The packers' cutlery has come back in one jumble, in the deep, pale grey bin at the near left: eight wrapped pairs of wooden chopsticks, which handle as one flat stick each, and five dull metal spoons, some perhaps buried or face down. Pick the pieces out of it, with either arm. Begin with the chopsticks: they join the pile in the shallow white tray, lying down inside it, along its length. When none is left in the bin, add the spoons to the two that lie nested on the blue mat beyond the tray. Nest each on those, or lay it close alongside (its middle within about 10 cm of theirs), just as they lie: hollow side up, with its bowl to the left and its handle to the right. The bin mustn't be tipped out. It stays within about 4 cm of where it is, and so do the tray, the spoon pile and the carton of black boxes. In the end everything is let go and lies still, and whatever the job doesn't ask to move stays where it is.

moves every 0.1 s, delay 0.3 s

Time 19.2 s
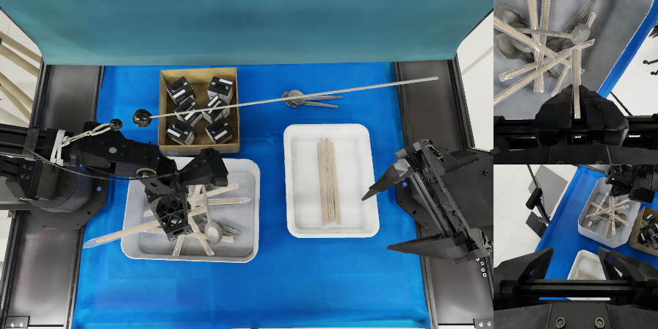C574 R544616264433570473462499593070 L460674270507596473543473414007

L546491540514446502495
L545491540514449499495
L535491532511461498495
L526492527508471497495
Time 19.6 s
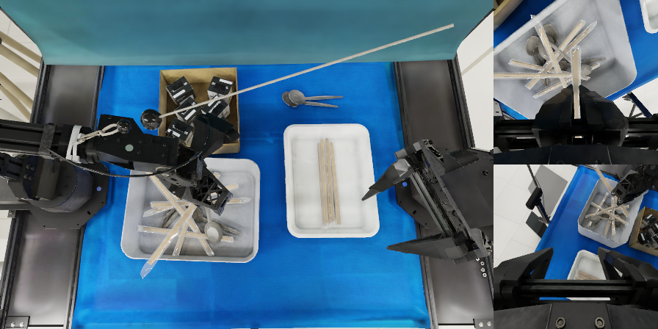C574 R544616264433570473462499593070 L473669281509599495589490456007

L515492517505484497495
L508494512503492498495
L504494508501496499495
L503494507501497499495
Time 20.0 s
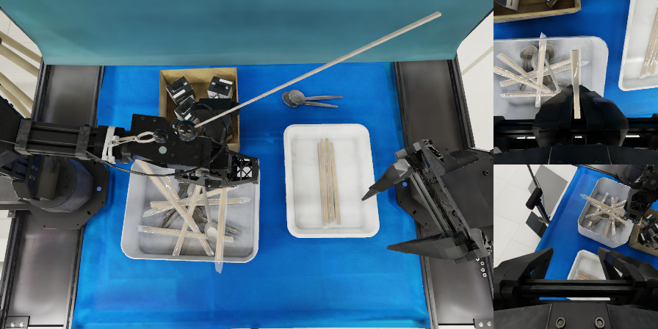C574 R544616264433570473462499593070 L484668290508599510600492498007

L502494507501498498495
L502494507501498498495
L501494507
L502494503
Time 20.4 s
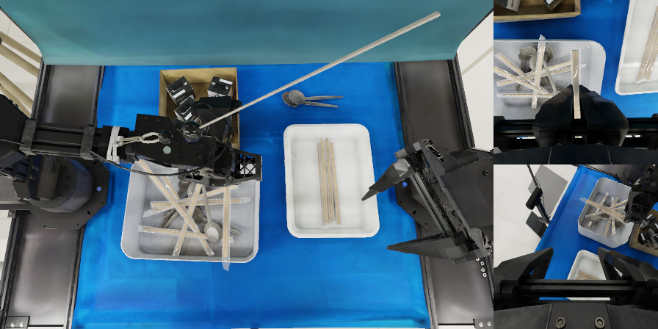C574 R544616264433570473462499593070 L485668291508599511600492500007

L501496501
L500497500
L500497501
L500498500
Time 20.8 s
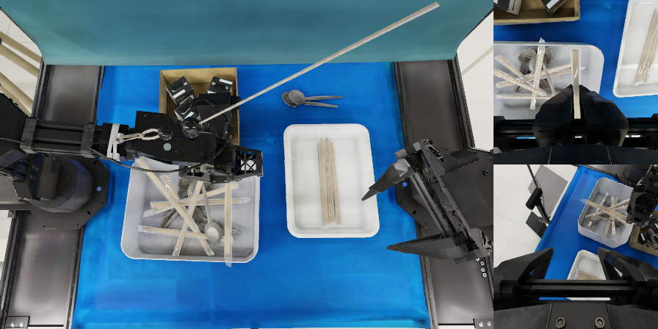C574 R544616264433570473462499593070 L486667292508599512600491502007

hold
hold
hold
L512503503500500497495
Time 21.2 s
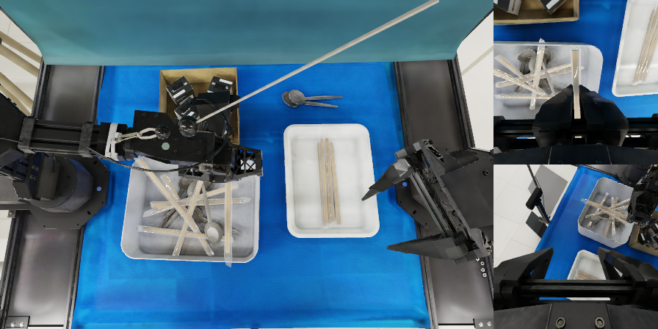C574 R544616264433570473462499593070 L486667292509599512600491502007

L525505506501500494495
L547513513502499490495
L562520516502500487495
L572522519502500485495
L574522520502500484495
L575523520502500484495
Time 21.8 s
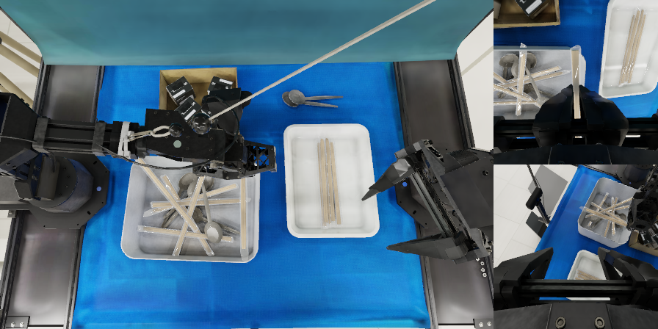C574 R544616264433570473462499593070 L494667294516598513599483502007

L576521519502501483495
L574525518502501482495
L572528519503501481495
L559544515502501488495
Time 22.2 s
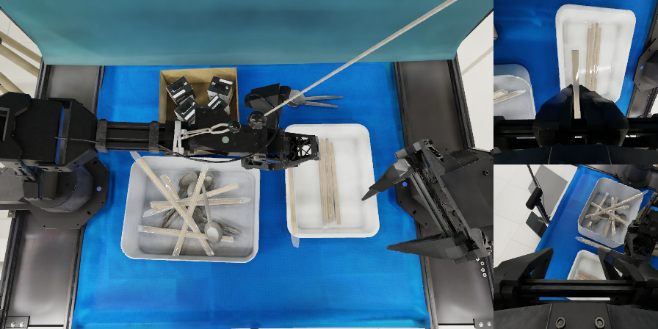C574 R544616264433570473462499593070 L523674302538591516592461503007

L547555513501501494495
L530554508
L520546505
L514533503
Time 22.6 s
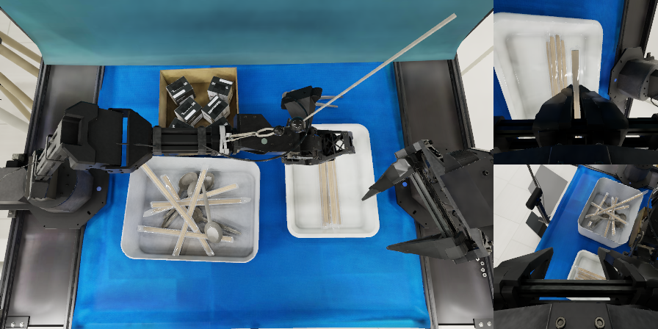C574 R544616264433570473462499593070 L545684308553583518584446501007

L511525502
L508512501501501499521
L504504501501501499521
L503500500500501499514
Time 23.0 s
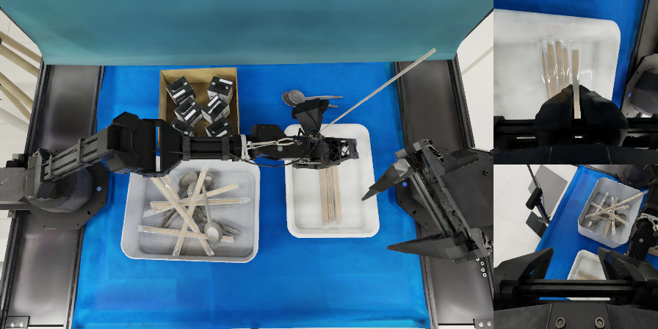C574 R544616264433570473462499593070 L553703311553582518584445502007

hold
L501499499
L501497500
hold
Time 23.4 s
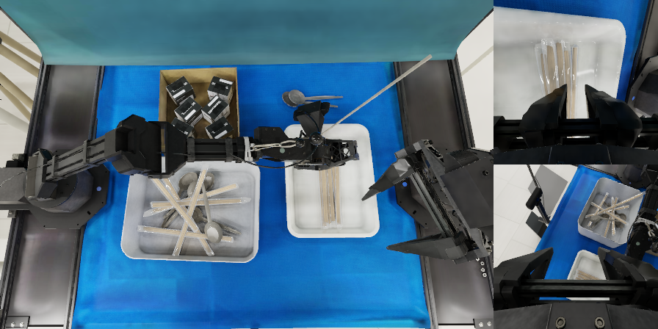C574 R544616264433570473462499593070 L554705311554582518584445501026

L496487499
L492474497
L483450495
L476429491
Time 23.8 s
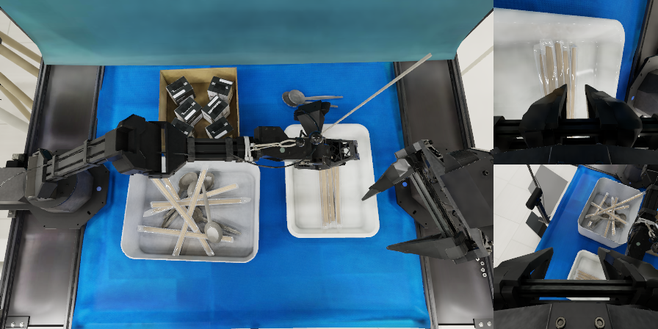C574 R544616264433570473462499593070 L555705311554582518583445501026

L457435488500500500500
L441450484500500501500
L427472481495492508500
L421486476490485515500
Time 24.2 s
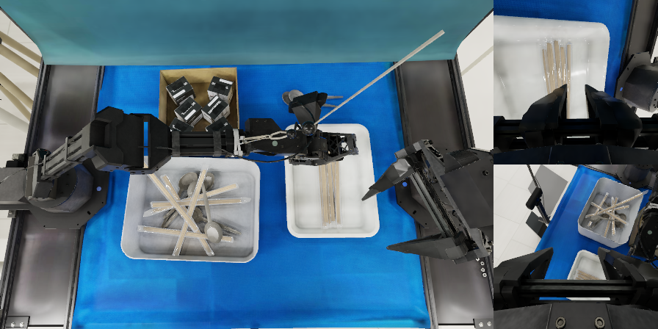C574 R544616264433570473462499593070 L548691311554582518584445501026

L419494475489482518500
L417497476490482519500
L416499478492482519500
L416500479493481520500
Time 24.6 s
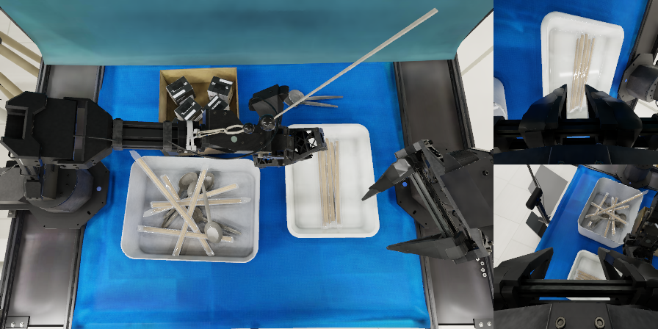C574 R544616264433570473462499593070 L524680306543588518587454516026

L416501478494482520505
L415502479496482520505
L415502479498481521500
L414503479499481522500
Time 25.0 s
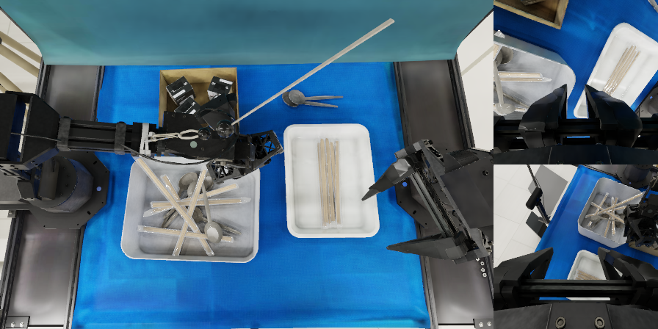C574 R544616264433570473462499593070 L496678299520597516587475542027

L415505480500487518500
L417505481500494512500
L432506485501498508500
L447508488501499506500
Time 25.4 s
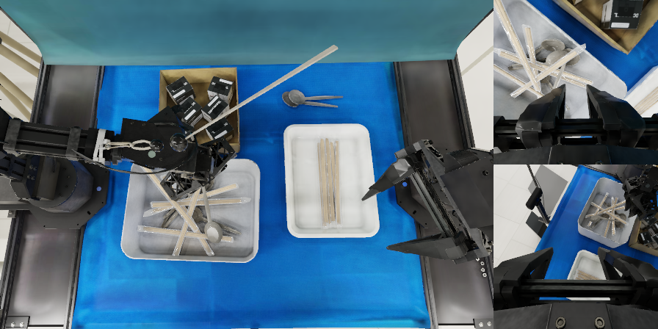C574 R544616264433570473462499593070 L472676293498599514579493561030

L468509493501500505500
L481509496501500505500
L489510498500499505500
L491510498500499505500
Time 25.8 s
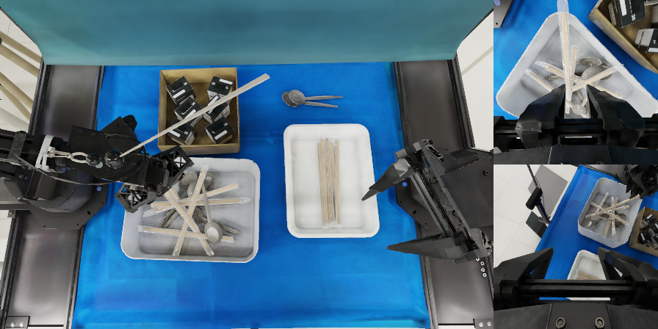C574 R544616264433570473462499593070 L449675287491599513576498565030

L491510499501500505500
L492509500501500505500
L494508499501500505500
L496505499501500503500
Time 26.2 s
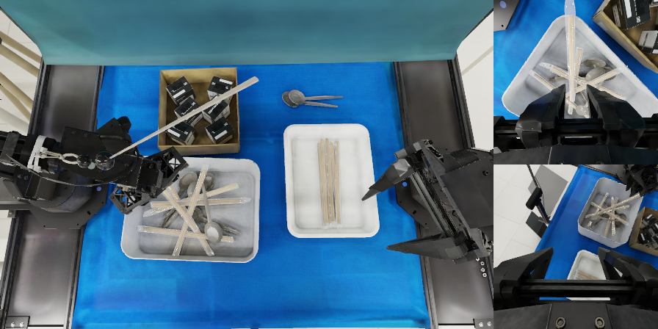C574 R544616264433570473462499593070 L447675287491599513576498565030

L497503499
hold
hold
hold
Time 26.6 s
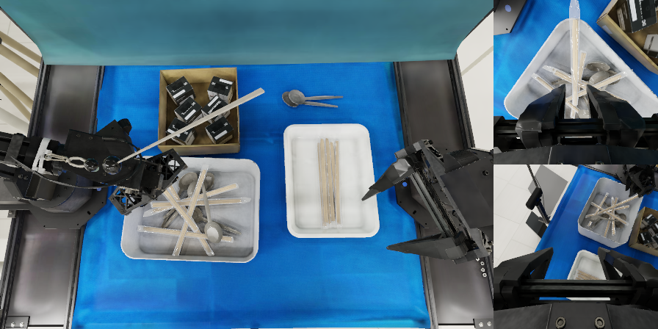C574 R544616264433570473462499593070 L445677287488598514576501565030

hold
L499512502
L498522504
L497533506
L496537506
L497533507
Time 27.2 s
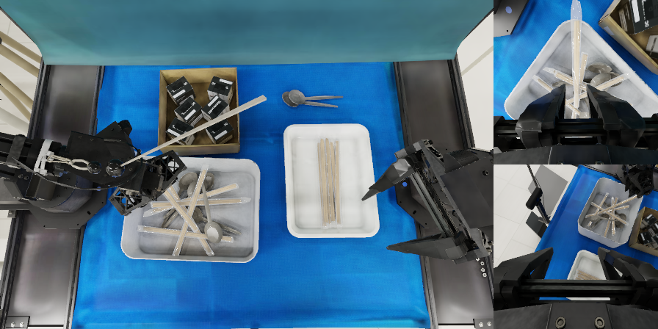C574 R544616264433570473462499593070 L445680287487598514576501565030

L498527506
L498522506
L498521505
L499513505
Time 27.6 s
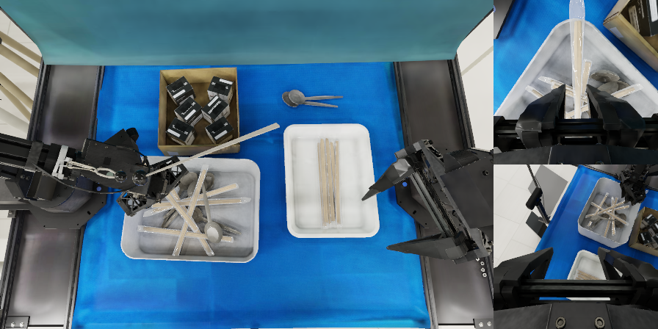C574 R544616264433570473462499593070 L443691288487598514577501564030

L500506504
L499502503499498500470
L500501502500498500470
L500501502500499500484
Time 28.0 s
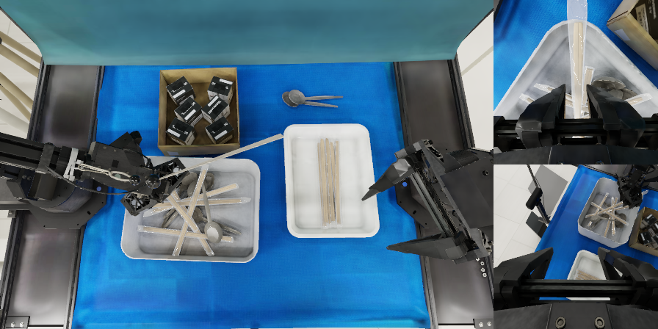C574 R544616264433570473462499593070 L443697289487598514577501564030

L500500502
hold
hold
L502491499
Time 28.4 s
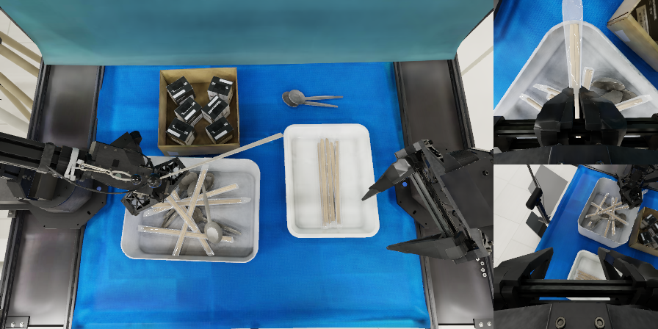C574 R544616264433570473462499593070 L443697289487598514576501564005

L504482496
L506468494498500498497
L510457493496500495497
L511446493493501493497
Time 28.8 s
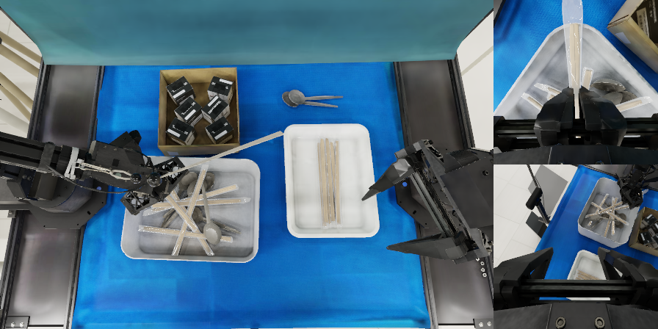C574 R544616264433570473462499593070 L442697289485598514576502565005

L512437494492501492497
L530444498490511491497
L548454501488522490497
L563470503488529490497
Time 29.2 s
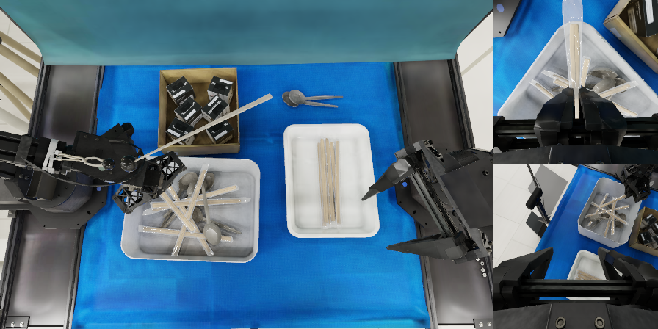C574 R544616264433570473462499593070 L444683287489599509576503565005

L571481505490531489497
L572487505492531488497
L571488505492530487497
L557488504494523489497
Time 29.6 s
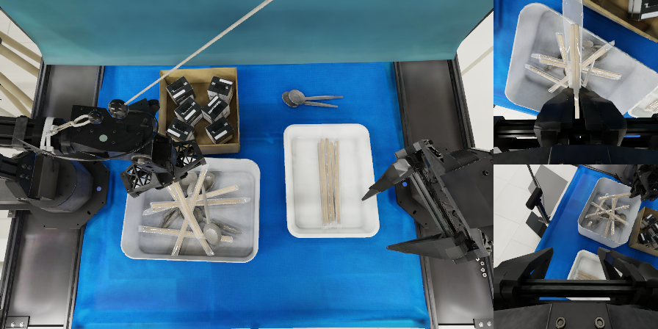C574 R544616264433570473462499593070 L459670288499600497591502541005

L544487502496517491497
L527489500498509493497
L515490498499504495497
L508489498500501496497
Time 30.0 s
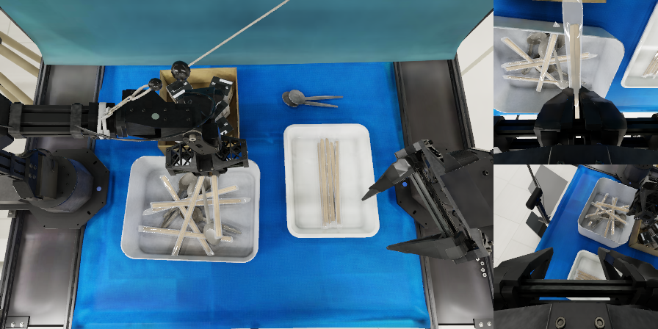C574 R544616264433570473462499593070 L480669291506599488600495507005

L506489498500501496497
L506490498500501496497
L506489499500501496497
L504491499500501497497
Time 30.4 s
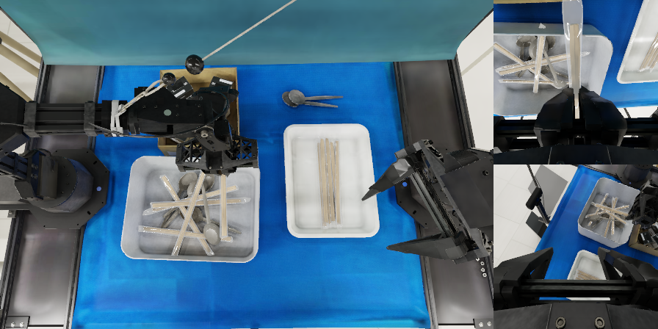C574 R544616264433570473462499593070 L483669291507599486600493503005

L503493499
L502494499
L501496499
L500497499
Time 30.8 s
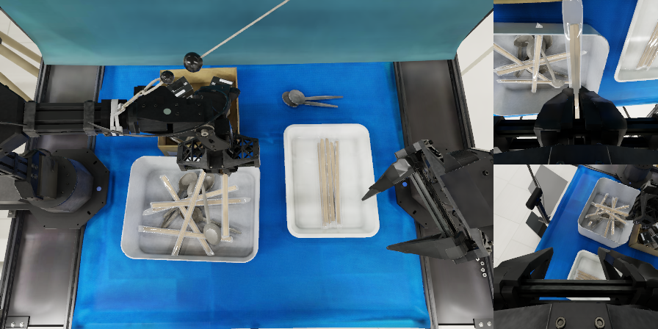C574 R544616264433570473462499593070 L484668291509599486600491502005

hold
hold
hold
hold
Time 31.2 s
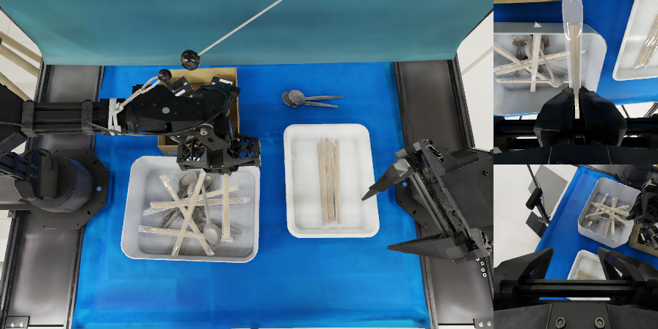C574 R544616264433570473462499593070 L485667291510598486599490502005

L513503502500500497497
L525506505500500494497
L547514508500500490497
L563519512499500487497
L572522516500500485497
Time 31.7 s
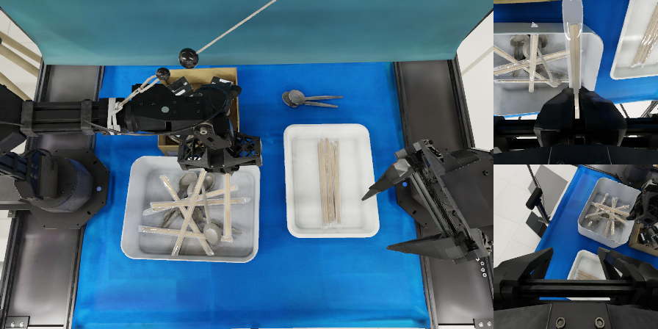C574 R544616264433570473462499593070 L487666291513598486599487502005

L575523518500499484497
L576521517500499483497
L576522517500499483497
L575525516501499482497
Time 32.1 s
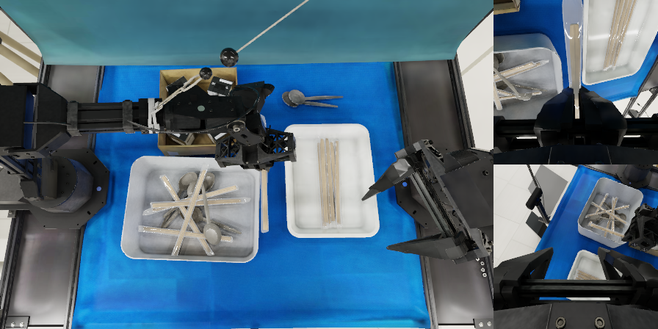C574 R544616264433570473462499593070 L509671295529595486596471500005

L573529516501499481497
L559544510501499487497
L547555507500499494497
L530554503
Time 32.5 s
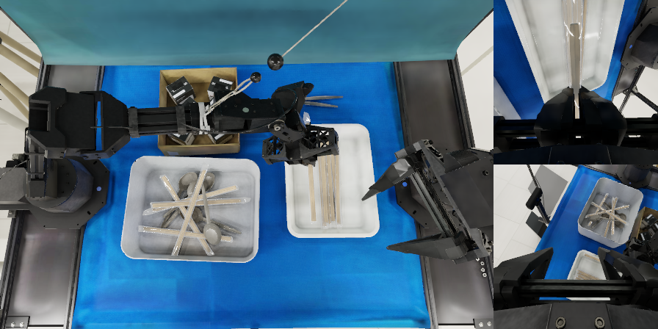C574 R544616264433570473462499593070 L536679300548587486587451500005

L520545499
L514531498
L511524497
L507513496501501499523
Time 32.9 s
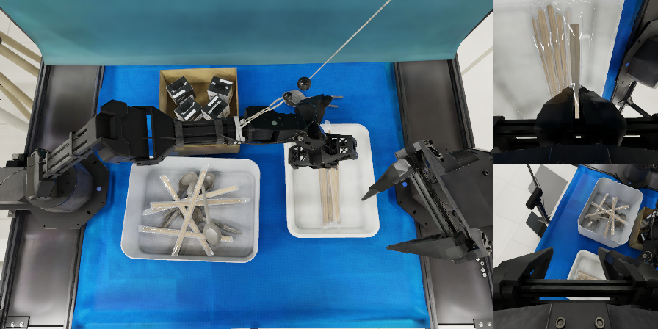C574 R544616264433570473462499593070 L551697302554583487584445501005

L505505496501501499523
L503499497501501498516
L502498497
L501497498
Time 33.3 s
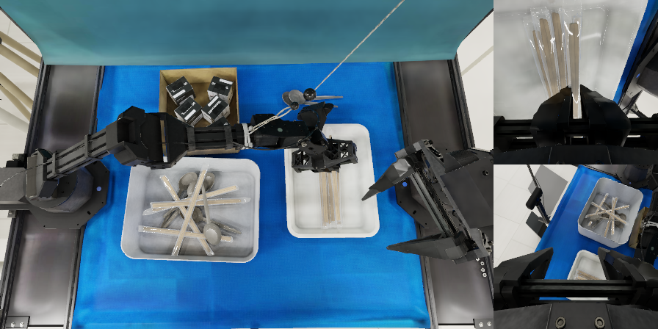C574 R544616264433570473462499593070 L554706303554583487584445501017

L500499497
L500498497
L496487498
L492475500
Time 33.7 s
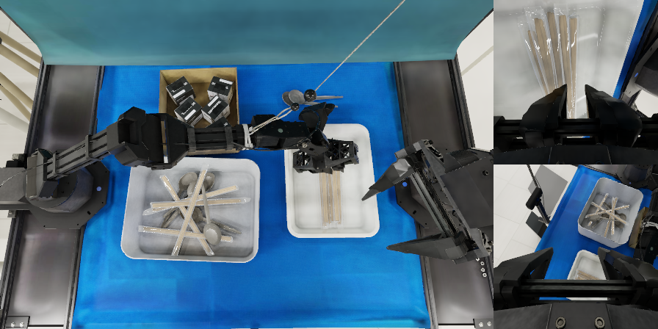C574 R544616264433570473462499593070 L555705302555582487583444500026

L485449504
L479431507
L465430503
L452439502
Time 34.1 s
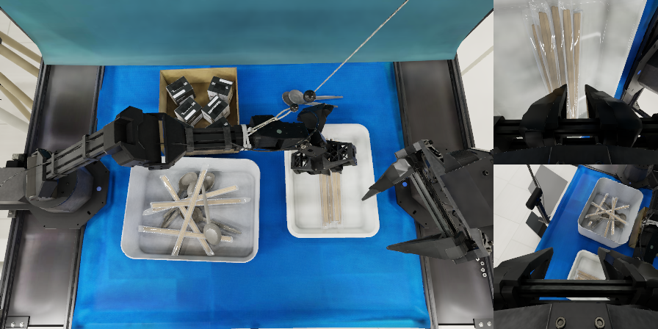C574 R544616264433570473462499593070 L552703301554583487584445500026

L437460500507499508500
L428478498514500517500
L423493496518502521500
L422499489520504521500
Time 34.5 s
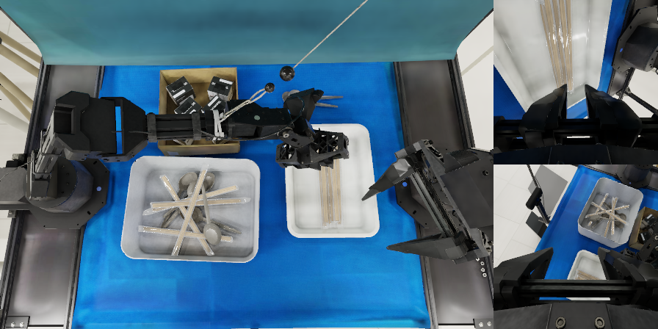C574 R544616264433570473462499593070 L539682300554583488584446498026

L421501489522504519500
L421501491524505518500
L421502493527506517506
L421503494529508516506
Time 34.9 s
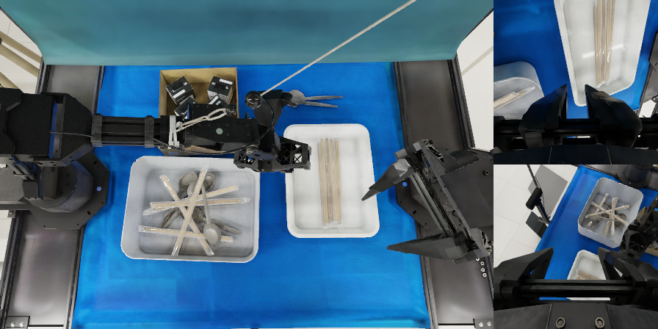C574 R544616264433570473462499593070 L513678297533594505594468487026

L423507493524507512500
L426512494518506508500
L442514499510503505500
L456515500505501503500
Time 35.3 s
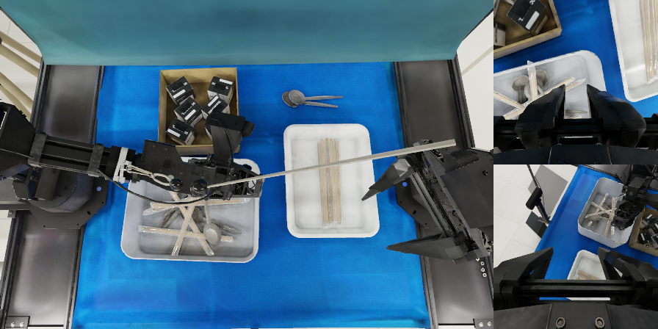C574 R544616264433570473462499593070 L485677292516594531596492473031

L475512503503499503500
L489509504502499502500
L495507503502499502500
L497507504502499502500
